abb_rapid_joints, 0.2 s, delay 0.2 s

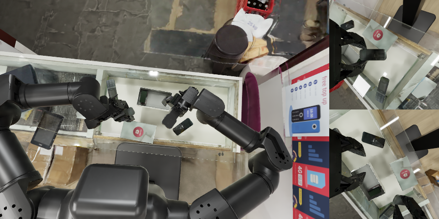R joints -59 -56 74 -118 16 -1 75, 365 -128 84, -2 22 -98, 52 84 18, 59. L joints -92 42 -102 -119 -56 -59 -43, 329 74 92, 12 -18 -98, 83 55 0, 43. Camera 215 -100 1006, 15 0 -99, 10 -100 1
T_ROB_R: MoveAbsJ [-58.8,-56.4,73.9,-117.6,16.2,-1.2,75.0], vmax, fine, tool0;
T_ROB_R: g_MoveTo 59.2;
T_ROB_L: MoveAbsJ [-92.4,42.4,-101.7,-118.8,-55.6,-58.9,-43.2], vmax, fine, tool0;
T_ROB_L: g_MoveTo 42.8;

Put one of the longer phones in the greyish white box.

T_ROB_R: MoveAbsJ [-56.8,-63.7,73.1,-121.6,12.7,3.6,75.9], vmax, fine, tool0;
T_ROB_R: g_MoveTo 64.0;
T_ROB_L: MoveAbsJ [-91.5,37.1,-98.8,-115.8,-67.1,-62.2,-31.4], vmax, fine, tool0;
T_ROB_L: g_MoveTo 29.7;
